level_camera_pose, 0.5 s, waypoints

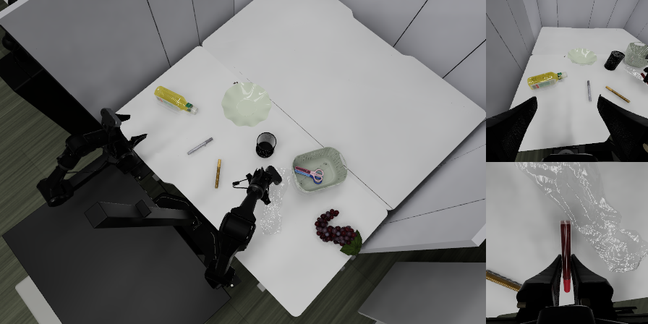R 79 1337 271, -1 100 -2, 57 -1 -82, 14. L -392 1142 485, 65 53 54, 65 -3 -76, 100. Camera 1392, 1 96 29, 100 -1 0
R520834318499600498557499418014 L402786371565553554565497424100

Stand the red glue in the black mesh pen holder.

R520832318499600498557499418003
